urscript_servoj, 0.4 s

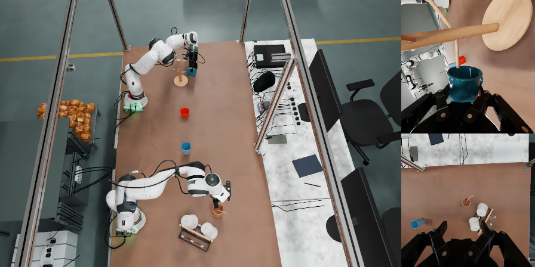R joints 0 -1 -1 -89 2 94 1, 572 -524 492, 11 2 -99, -2 -100 -2, 89. L joints 11 44 37 -92 -58 67 -93, 492 696 161, -6 -89 -45, 39 40 -83, 72. Camera 449 -1000 2271, 3 46 -89, 100 -6 0
servoj([0.0026, -0.0261, -0.0170, -1.5565, 0.0285, 1.6339, 0.0186]) # right
rq_move(0) # right
servoj([0.1916, 0.7721, 0.6537, -1.6065, -1.0119, 1.1759, -1.6230]) # left
rq_move(48) # left

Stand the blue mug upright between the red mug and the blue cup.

servoj([0.2185, 0.8104, 0.6361, -1.5474, -1.0461, 1.1359, -1.6562]) # left
rq_move(163) # left
